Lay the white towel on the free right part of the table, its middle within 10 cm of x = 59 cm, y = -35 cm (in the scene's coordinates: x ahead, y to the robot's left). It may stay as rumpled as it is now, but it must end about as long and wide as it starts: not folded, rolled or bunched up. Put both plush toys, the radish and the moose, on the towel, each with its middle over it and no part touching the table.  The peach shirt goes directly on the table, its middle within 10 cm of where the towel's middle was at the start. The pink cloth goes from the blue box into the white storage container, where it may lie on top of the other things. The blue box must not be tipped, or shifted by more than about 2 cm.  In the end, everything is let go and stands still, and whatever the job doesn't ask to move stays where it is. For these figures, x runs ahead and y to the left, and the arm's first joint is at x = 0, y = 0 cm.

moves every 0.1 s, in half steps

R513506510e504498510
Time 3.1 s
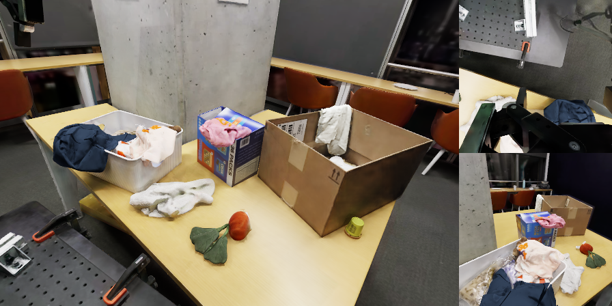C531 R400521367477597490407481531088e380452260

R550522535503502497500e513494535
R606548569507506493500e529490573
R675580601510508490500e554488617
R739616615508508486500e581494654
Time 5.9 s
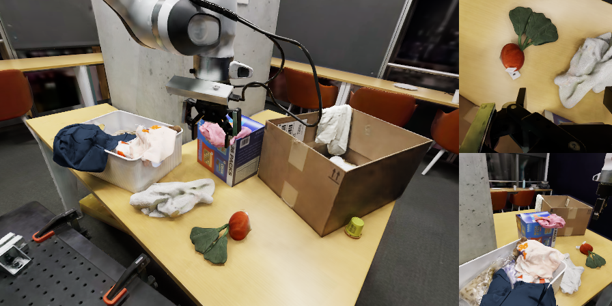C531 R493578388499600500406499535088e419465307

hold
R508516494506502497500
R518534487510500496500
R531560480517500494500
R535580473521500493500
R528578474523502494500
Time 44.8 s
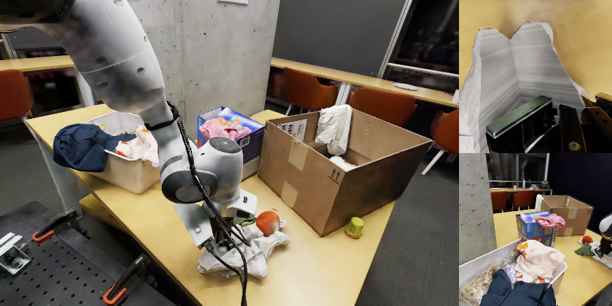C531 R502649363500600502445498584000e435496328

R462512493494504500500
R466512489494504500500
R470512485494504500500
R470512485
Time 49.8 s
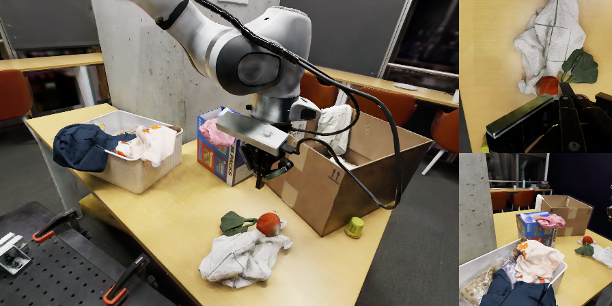C531 R524588362500600500424500565000e427473312

hold
hold
R503518508504504496540
R509536514510510490540
R515562525515516484540
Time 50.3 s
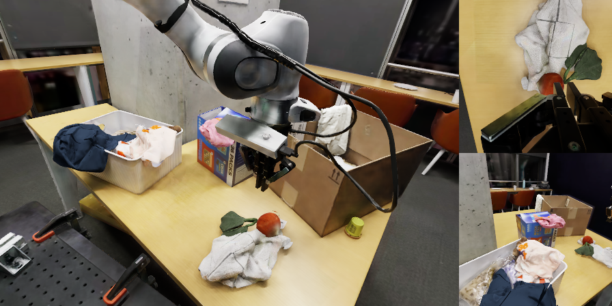C531 R526590363504600502426502567016e427473313

R515584534522520480540
R509572531518516487540
R512580531520518486540
R520578534521520484540
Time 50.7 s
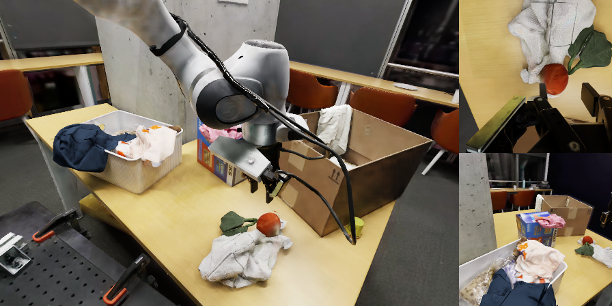C531 R528599366515598510432503573050e427475315

R519566529520516486540
R519568527518516487534
R520562522517514488526
R522558521518514490517
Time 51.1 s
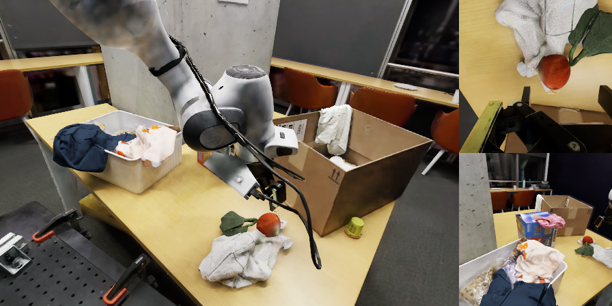C531 R530608370524596516438502578084e430479318

R520552517515512490509
R517542511511508494500
R516536510510506496500
R514532508508504497500
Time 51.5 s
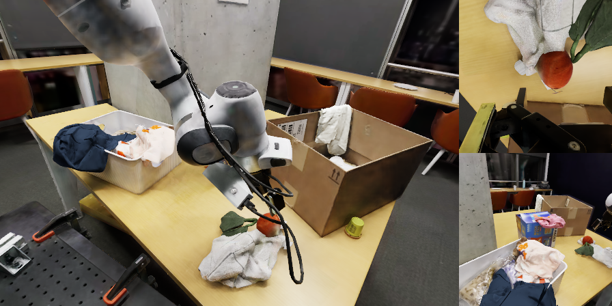C531 R531612372529594520442501581088e432482319

R514530508508504497500
R514532508508504497500
R514534508508504497500
R514534508508504497500
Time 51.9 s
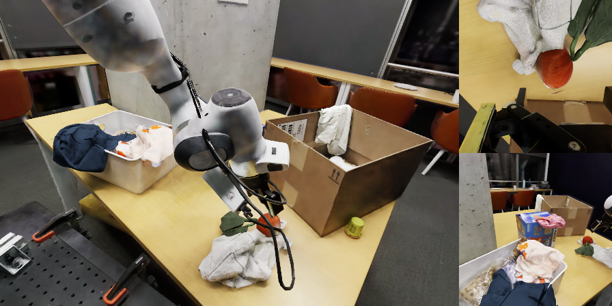C531 R532615373532592522445500583088e433484320

R514530505506502497500
R513524504
R513520504
R513516504
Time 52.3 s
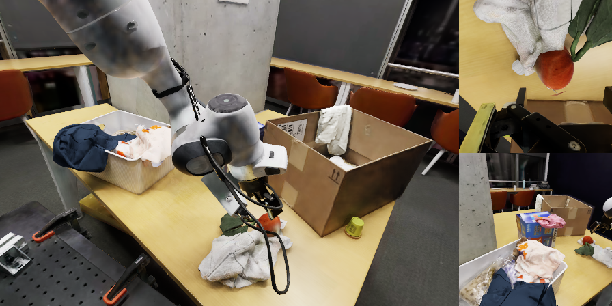C531 R532616373534592522446500584088e434485320

R513514504
R513514504
R511514503
R510512501
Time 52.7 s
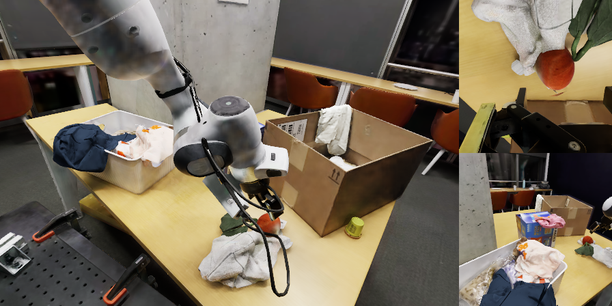C531 R533617374533591523445499584088e435486320

R507508501
R503502503
hold
R497496503
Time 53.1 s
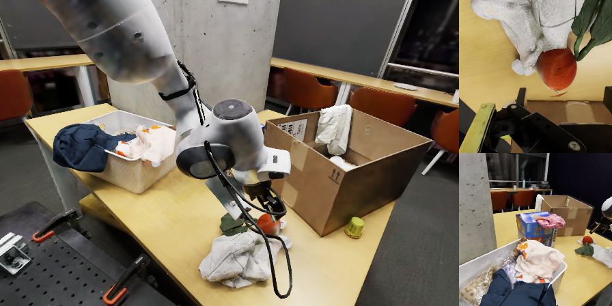C531 R534618374533591523445499584088e436488320

R496498501
R496498499
R496498499
R496498499
R496498499
R496498499
R496498499
R496498499
R496498499
R497498497
R497498497
R497498497
R497498497
R496498496
R501514501500496500500
R506530506500492500500
R517556514500492500500
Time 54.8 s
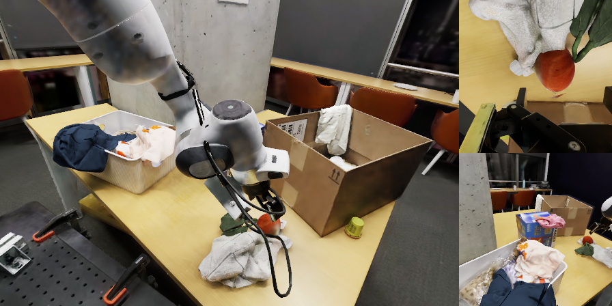C531 R533619374533592524444499583088e437488320

R527578521501494501500
R534576522
R541576523
R543570525
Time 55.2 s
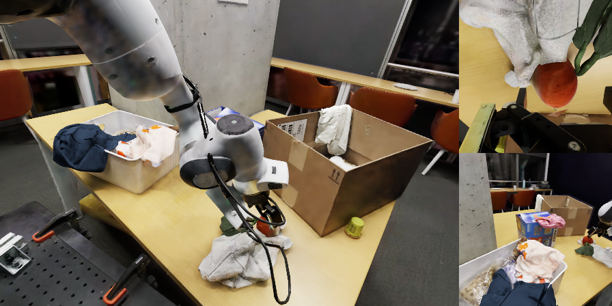C531 R534628376531592523443498582088e440494322

R543562525
R540556525
R537546522
R534540519
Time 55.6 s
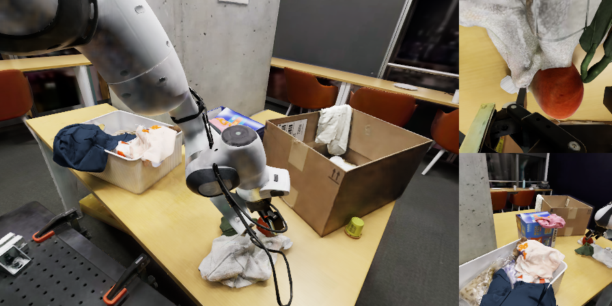C531 R536634377531592523442499582088e443501323

R531534517
R529532517
R527532515
R527534515
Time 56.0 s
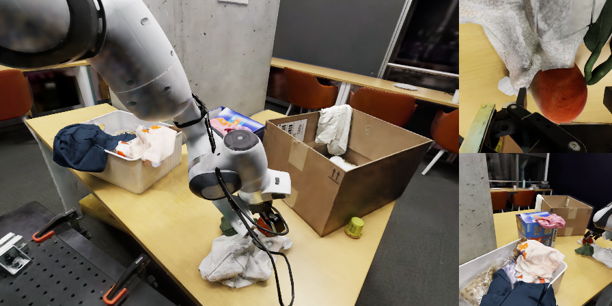C531 R538637379531592523442499582088e444504324

R526532514
R524528512
R521522510
R520518508
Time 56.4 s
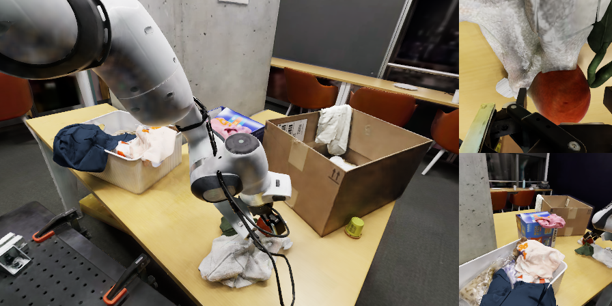C531 R539639379531592523442499582088e444506325

R517514508
R517514508
R516514507
R511512503
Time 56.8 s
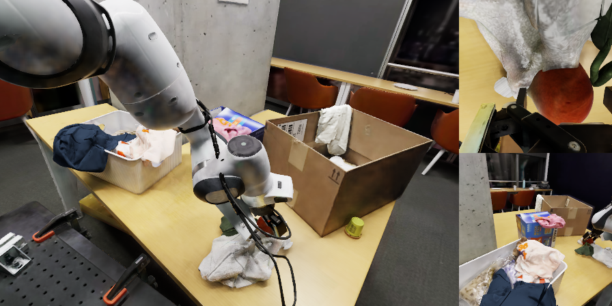C531 R540640380531592525442498582088e446508324

R507508501
R503502503
hold
R497496503
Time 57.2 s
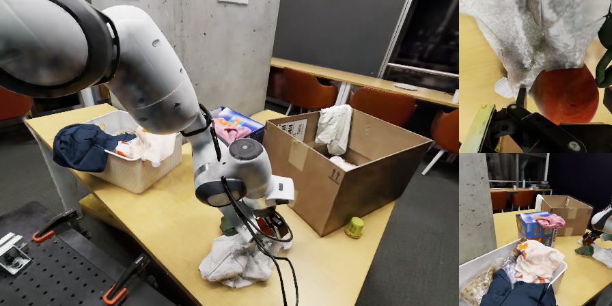C531 R541641380532591525442498581088e447509324

R497496500
R497496497
R497498497
R497498497
R497498497
R497498497
R497498497
R497498497
R497498497
R497498497
R497498497
R497498497
R497498497
R497498497
R497496497499500499460
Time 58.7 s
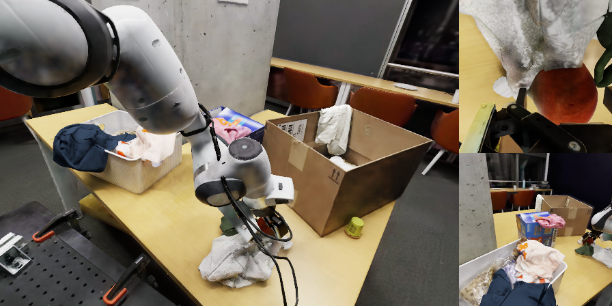C531 R541641380532591525442498581087e447509324

R497496497499500499460
R499496499500500500460
R497498500500500500460
R499500499500500500460
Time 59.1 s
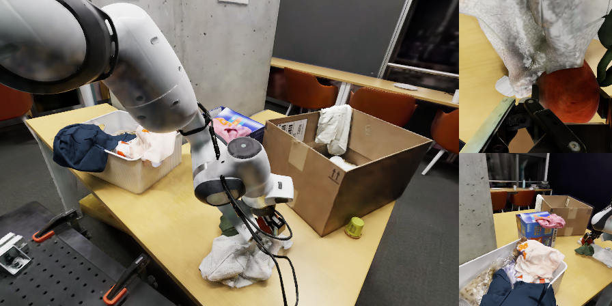C531 R541640380532591525442499581061e446509324

R499502499500500500460
R500502500500500500460
R500502500500500500460
hold
R500480500
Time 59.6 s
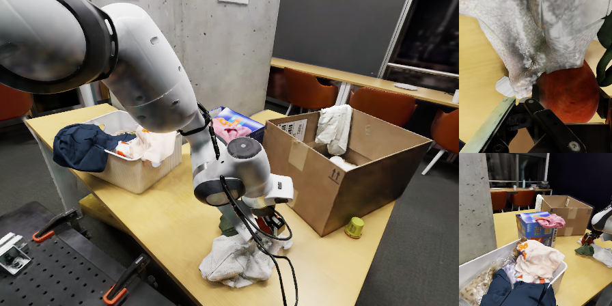C531 R541640380532591525442499581061e446508324

R500458500
R501438501500494500490
R504422501501486501490
R501434501500472503490
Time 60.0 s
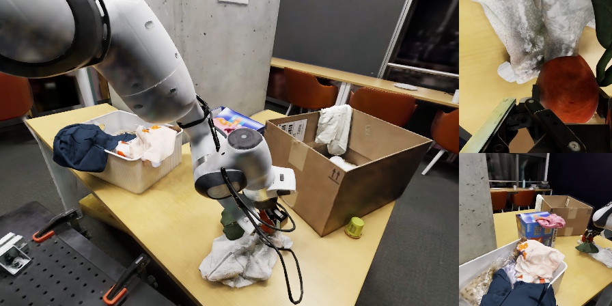C531 R542633381533591526440500580060e445504322

R501454499499458504490
R503474497500450506490
R506486497501446504490
R507494498501444504490
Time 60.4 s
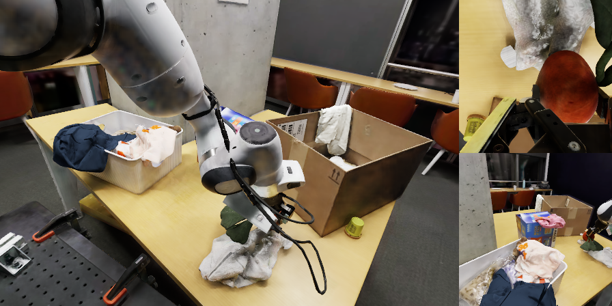C531 R542630380526592530424500565060e448500316

R510496504503444503490
R513512510503454503490
R516524515504466501490
R519536518504474501490
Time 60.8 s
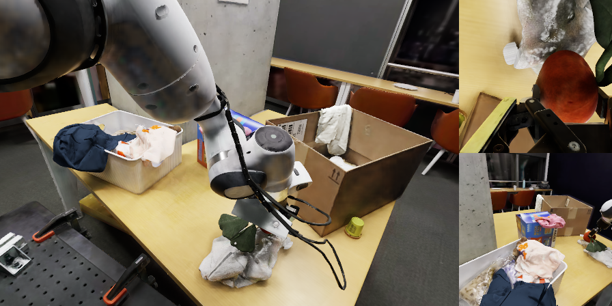C531 R541631379519592534413500549060e452501310

R519538518506482500490
R521538518506488500490
R521534515506492500490
R524528515506494500490
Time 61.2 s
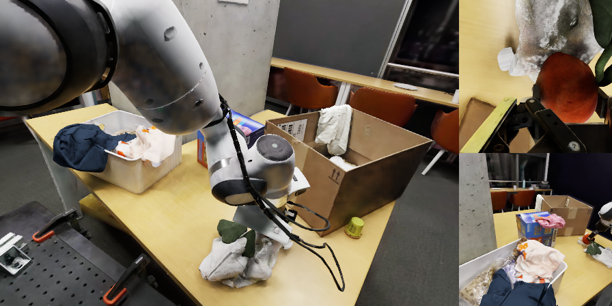C531 R540636379517592534411499545059e454504310

R526526514506494500490
R526524514507494498490
R524524512507496498490
R524522512507496498490
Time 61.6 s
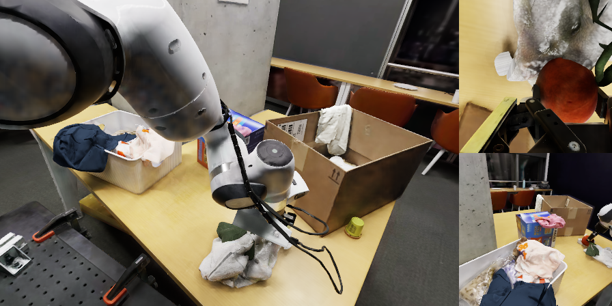C531 R540639380516592535410499544059e455507310

R526516511507496498490
R527512512507496498490
R526508511506496497490
R526506511506496497490
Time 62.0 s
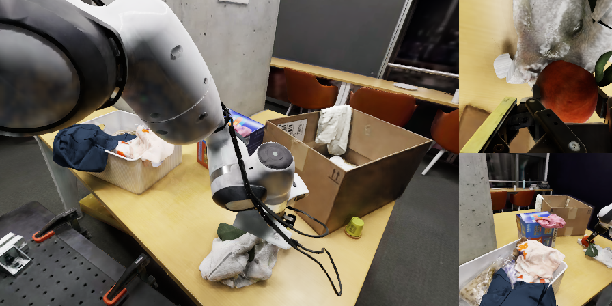C531 R540640380516592535410499544059e455508310

R524506510506496497490
R524506510506496497490
R523506508504498499490
R517506505
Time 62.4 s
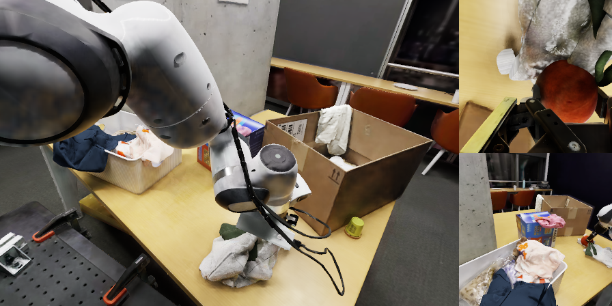C531 R543640381516592537410499543059e456510309

R510504504
R501502504
R496502501
R493500502
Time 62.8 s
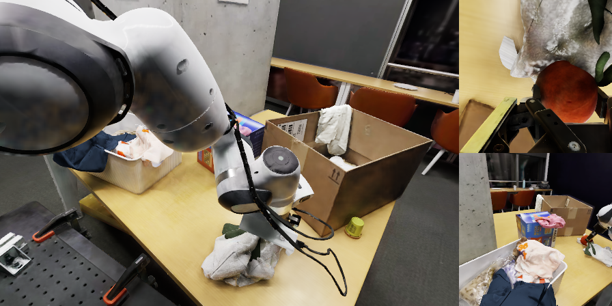C531 R544640381517591537410499543059e457511309

R492500500
R493500499
R493500499
R494500500
R494500500
R494500500
R496500499
R496500499
R496500499
R496500499
R496500499
R496498499
hold
R496498499500500500526
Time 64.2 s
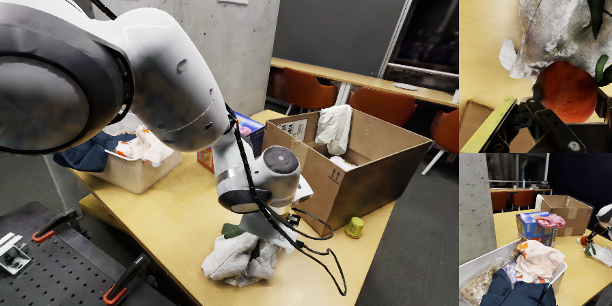C531 R544640381516591537410498543059e457511309

R497498497500500500526
R497498497500500500526
R500496497500500500519
R501470490501500499511
